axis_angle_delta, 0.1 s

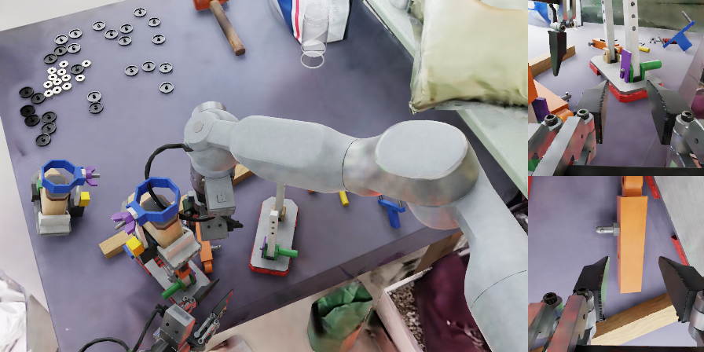R 615 -51 53, 4 15 -99, 21 96 16, 43. L 482 -35 73, 48 -87 -9, -88 -48 0, 34. Camera 107 52 1030, 50 -23 -84, -42 -91 0

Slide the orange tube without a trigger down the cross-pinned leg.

right position: -0.1 0.1 -1.7; rotation: -0.26 -0.96 0.01 0.4; gripper: 4.3
left position: 0.0 0.0 0.0; rotation: -0.47 0.79 -0.40 0.1; gripper: 3.4
